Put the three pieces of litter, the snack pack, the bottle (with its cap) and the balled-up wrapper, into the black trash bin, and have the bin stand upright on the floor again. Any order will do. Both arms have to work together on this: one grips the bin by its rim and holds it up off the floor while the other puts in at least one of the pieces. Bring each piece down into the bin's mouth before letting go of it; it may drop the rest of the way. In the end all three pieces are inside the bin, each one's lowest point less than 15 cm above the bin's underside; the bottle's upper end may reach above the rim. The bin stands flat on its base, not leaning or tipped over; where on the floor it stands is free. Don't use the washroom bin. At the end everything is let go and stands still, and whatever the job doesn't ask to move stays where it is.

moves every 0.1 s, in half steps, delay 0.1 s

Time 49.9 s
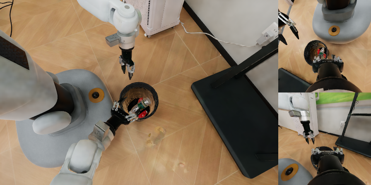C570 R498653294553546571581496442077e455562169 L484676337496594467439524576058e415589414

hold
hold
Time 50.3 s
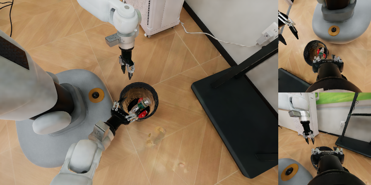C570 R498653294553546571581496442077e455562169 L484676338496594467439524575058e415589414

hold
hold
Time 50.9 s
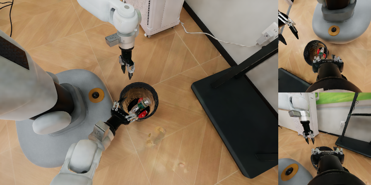C570 R498653294553546571581496442077e455562169 L484676338496594467439524575058e415588414

hold
hold
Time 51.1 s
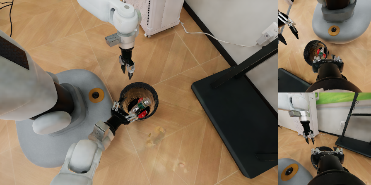C570 R498653294553546571581496442077e455562169 L484676338496594467439524575058e415588414

done
